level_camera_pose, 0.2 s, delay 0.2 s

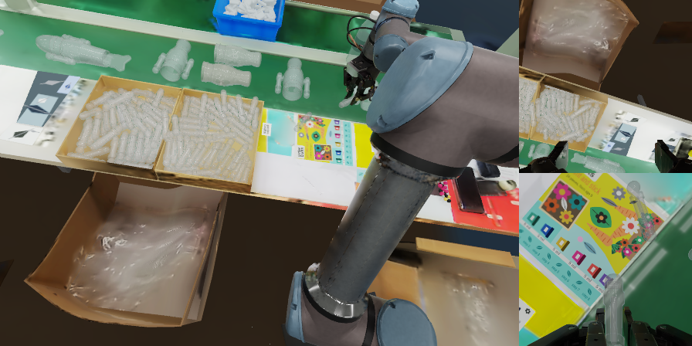R 376 663 669, 0 100 -1, -57 1 82, 22. L -423 333 216, -12 87 47, -97 0 -23, 88. Camera 757, 9 87 49, 99 -11 0
R594666417500600499443501582022 L394583304488587547403500477088

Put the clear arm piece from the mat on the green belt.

R585679433500600499438501578000
